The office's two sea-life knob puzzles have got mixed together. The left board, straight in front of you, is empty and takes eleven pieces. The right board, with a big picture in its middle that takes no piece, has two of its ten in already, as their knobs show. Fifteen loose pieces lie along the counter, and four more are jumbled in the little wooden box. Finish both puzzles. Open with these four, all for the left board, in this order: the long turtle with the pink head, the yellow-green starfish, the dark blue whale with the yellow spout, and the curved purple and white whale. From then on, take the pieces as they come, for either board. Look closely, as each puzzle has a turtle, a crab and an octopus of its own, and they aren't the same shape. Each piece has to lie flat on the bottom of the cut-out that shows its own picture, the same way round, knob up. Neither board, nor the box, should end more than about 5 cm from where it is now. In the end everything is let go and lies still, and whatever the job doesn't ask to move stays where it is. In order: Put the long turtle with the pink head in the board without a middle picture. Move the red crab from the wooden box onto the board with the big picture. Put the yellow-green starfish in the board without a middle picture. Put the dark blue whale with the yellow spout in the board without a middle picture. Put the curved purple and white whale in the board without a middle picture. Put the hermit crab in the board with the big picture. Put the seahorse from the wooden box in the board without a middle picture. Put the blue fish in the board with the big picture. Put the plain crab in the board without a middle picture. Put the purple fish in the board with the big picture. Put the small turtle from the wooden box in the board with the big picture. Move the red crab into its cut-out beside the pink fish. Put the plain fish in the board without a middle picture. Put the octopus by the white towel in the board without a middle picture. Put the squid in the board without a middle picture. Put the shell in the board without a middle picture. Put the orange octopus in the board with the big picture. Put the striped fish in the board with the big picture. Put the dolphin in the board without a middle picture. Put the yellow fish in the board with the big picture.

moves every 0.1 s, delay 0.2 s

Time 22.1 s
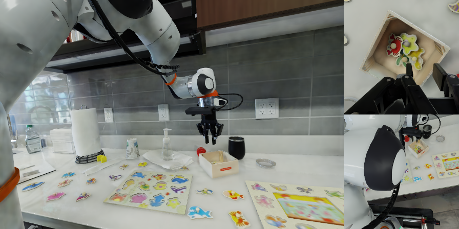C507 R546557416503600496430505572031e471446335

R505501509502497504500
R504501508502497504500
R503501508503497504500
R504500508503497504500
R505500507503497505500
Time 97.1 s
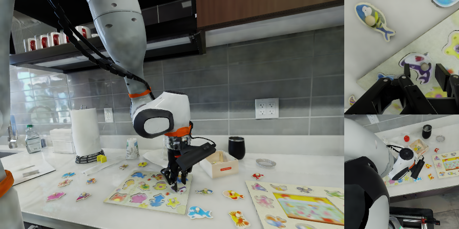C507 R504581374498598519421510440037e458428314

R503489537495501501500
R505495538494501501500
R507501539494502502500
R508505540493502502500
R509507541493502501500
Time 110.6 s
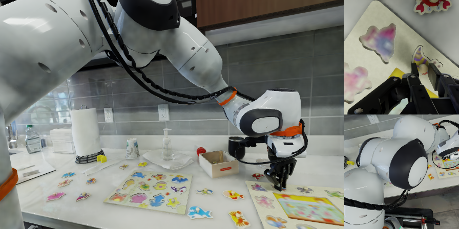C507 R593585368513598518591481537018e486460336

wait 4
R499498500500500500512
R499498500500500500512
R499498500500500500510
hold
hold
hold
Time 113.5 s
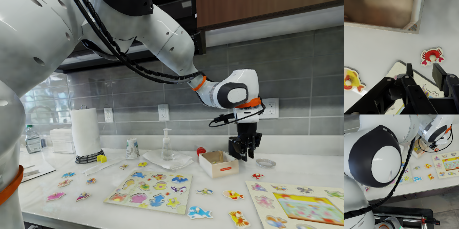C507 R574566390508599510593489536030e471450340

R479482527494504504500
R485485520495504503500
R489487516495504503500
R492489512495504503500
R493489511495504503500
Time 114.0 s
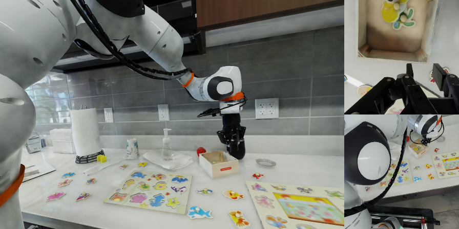C507 R564560401504600506594494534030e466449342

R495490510495503502500
R496492509495503501500
R498494506496503501500
R499495505496503501500
R499495505496503501500
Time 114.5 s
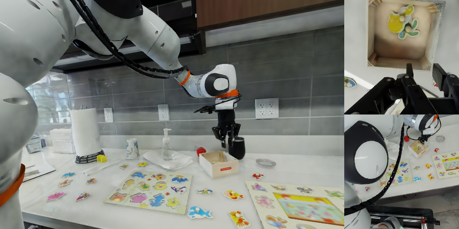C507 R560558405502600504594497533030e464449342

R499495506495503501500
R498494507495503502500
R500496506495503501500
R502497504496502501500
R504499502496502500500
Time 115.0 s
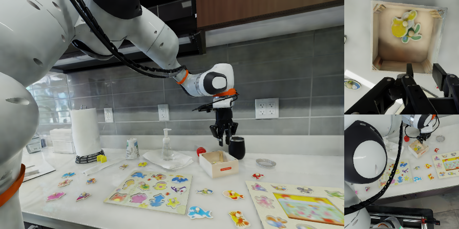C507 R558556407500600503595499532030e464449343

R505500501496502500500
R505500500496502500500
R505500500496502500500
R505501501497502500500
R504501502
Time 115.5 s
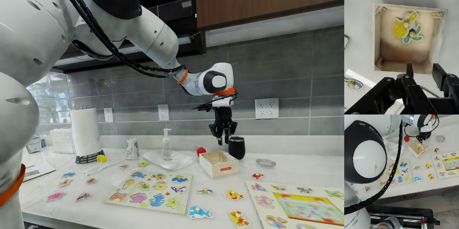C507 R558555407499600502595500531030e464449343

R503502502
R502501501
hold
hold
hold
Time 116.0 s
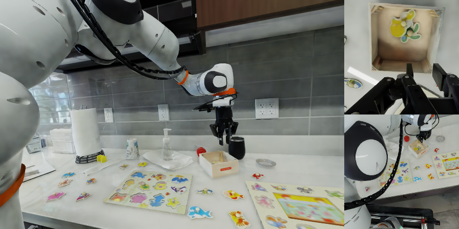C507 R559556408500600500595500530030e464451345

hold
R498499500
R498499500
R498499500
R498499500
R498499500
R494504504500499500492
R490509508500499500492
R484515513500498500494
R481522516
R481526518500498500500
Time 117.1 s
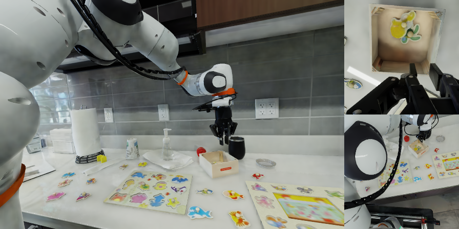C507 R558556409500600499595500531022e464452345

R483529519
R485529520
R486529520502499498500
R492529517503500498500
R498530512503500498500
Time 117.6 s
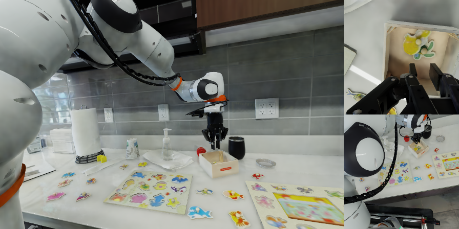C507 R549564415498600497594503534022e462454348

R504530508503501498500
R506530507503501498500
R506523506503501498500
R507522507503501498500
R507520508503501499500
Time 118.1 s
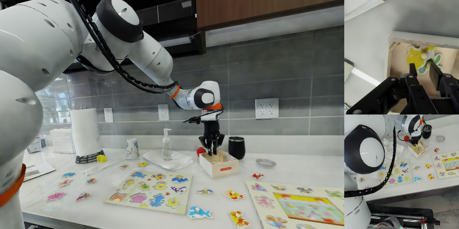C507 R547572417499600497594502534022e462458351

R507519508503500499500
R507516508503500499500
R508515509503500499500
R508514509503500499500
R508515509504500499500
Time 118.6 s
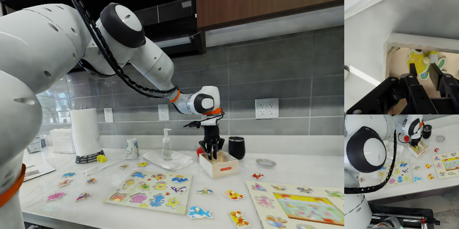C507 R547577417499600497594502534022e462460352

R508516508504500499500
R507515508503500498500
R507514507503500498500
R507511508503500499500
R506509508503500499500
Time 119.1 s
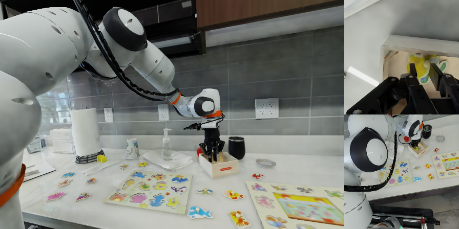C507 R547580418499600497594502534022e463462353

R507507508503500499500
R506507507503500499500
R506507507503500499500
R506507506503500499500
R506506505503500499500
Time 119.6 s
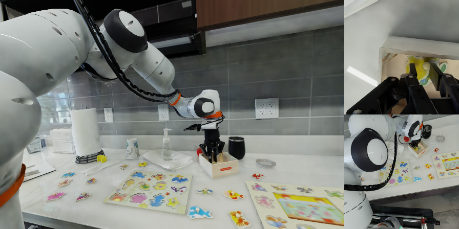C507 R547581418499600497594502534022e463463353

R504505503
R502503502
hold
R500498501
R499498500
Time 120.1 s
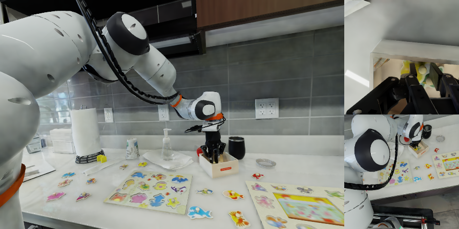C507 R549583419500600500594500533022e464465354

hold
hold
hold
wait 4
R499499499500500500478
R499499499500500500478
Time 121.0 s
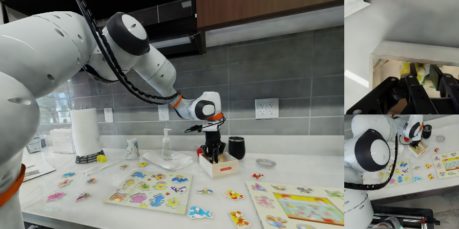C507 R549583420500600500594500534022e465465354

R499500499500500500480
R499500499500500500489
R499497497500500500489
R499494496500500500489
R498487493
R498481490
R497477487
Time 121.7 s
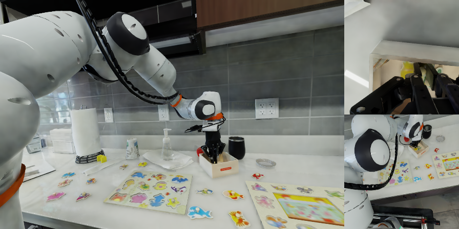C507 R549583420500600500594500534011e464464353

R496474485
R494474484
R493475483
R492475482
R492475481497499501490
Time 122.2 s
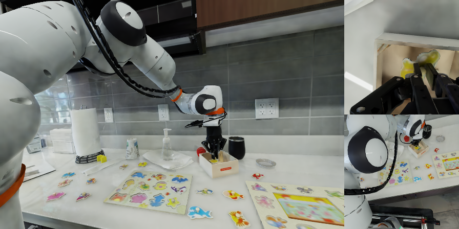C507 R550576418500600502594499533011e463459351

R492475480497499501490
R492475480497499501490
R485477482497494501490
R477480483496488501490
R469485485496481500490
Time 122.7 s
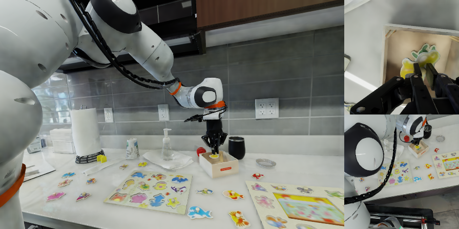C507 R549568414501600503594498534011e461453347

R466489485497476500490
R465492485498474499490
R467494486498473498490
R467494486499472498490
R467494487499471498490
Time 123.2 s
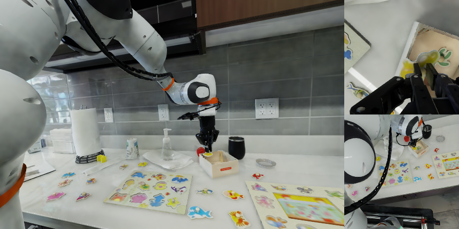C507 R539564411500600501582500557011e456446343

R468494488500471498490
R469494488500472498490
R469494488500472498490
R469494488500472498490
R470494488500471498490
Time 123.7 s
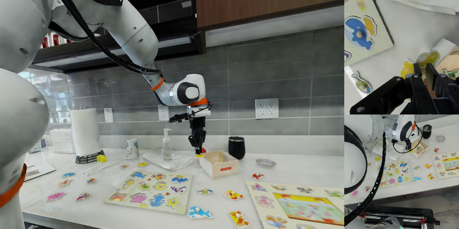C507 R529564408500600500560499580011e453439337

R470494488501471498490
R473494489501473498490
R477494490501477498490
R481493491500480498490
R489494493500487498490
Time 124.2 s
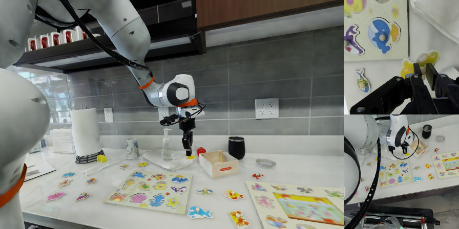C507 R517565405501600502527498596011e450434331

R492494495500489498490
R494495496500490498490
R494495496500490498490
R494495496500490498490
R494495496500491498490
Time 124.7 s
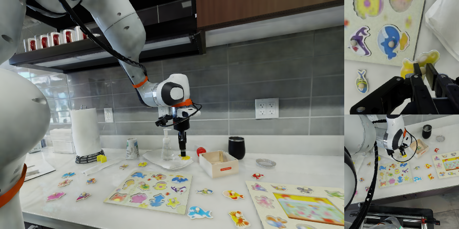C507 R510564403500600502507498600011e449431326

R495495497500491498490
R498495497500493498490
R501495498500496498490
R503496499500498498490
R504496499
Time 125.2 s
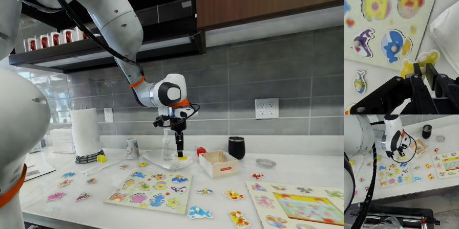C507 R507564402500600502497498600011e448430325

R505496499
R505496500
R504496500
R503497499
R502499499
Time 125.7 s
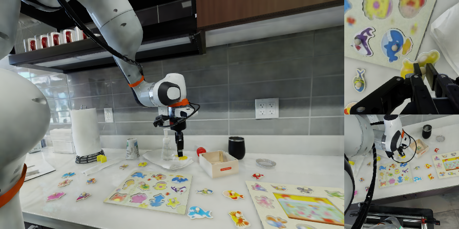C507 R507564402500600503495497600011e448430324

R502500499
R502500499
hold
hold
R491500498500492499490
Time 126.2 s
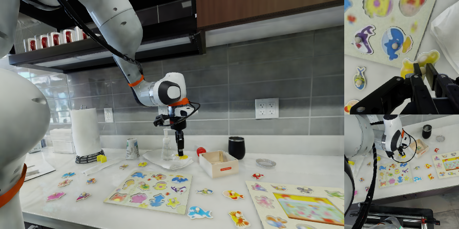C507 R507563402501600503495497600011e448429323

R482500496501484499490
R473500495501476500490
R467499494501472501490
R466498493501470501490
R466498493502470500490
